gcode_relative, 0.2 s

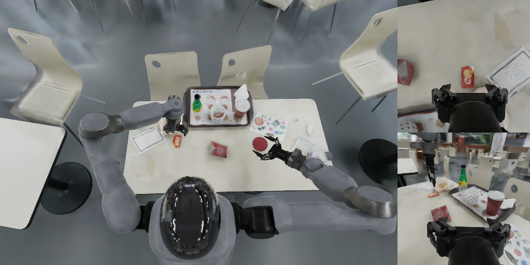R 381 -331 176, 57 68 -47, 77 -64 0, 101. L 450 111 93, -8 1 -100, 13 99 0, 92. Camera -18 -14 1363, 36 0 -93, 1 -100 1

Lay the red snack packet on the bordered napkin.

T1 G91 G1 X0.0 Y0.0 Z0.0 A0.0 B0.0 C0.0 S101.8
T2 G91 G1 X-1.8 Y-0.7 Z-27.1 A-0.1 B-0.2 C-0.9 S63.1
